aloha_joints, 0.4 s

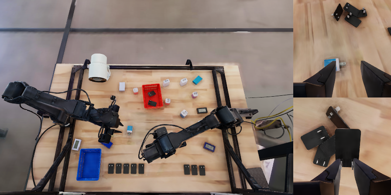R joints 25 127 108 -77 7 98, -146 -84 85, 17 -4 -98, 28 -96 8, 15. L joints -12 70 40 -20 0 0, -68 141 134, -13 -65 -75, -98 21 0, 29. Camera -302 15 1041, 41 -1 -91, 0 -100 1
[-0.207, 1.218, 0.704, -0.346, -0.003, -0.004, 0.37, 0.428, 2.221, 1.892, -1.353, 0.131, 1.704, 0.19]

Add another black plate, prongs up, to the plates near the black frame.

[-0.207, 1.218, 0.704, -0.346, -0.003, -0.004, 0.37, 0.502, 2.197, 1.822, -1.310, 0.118, 1.034, 0.00]
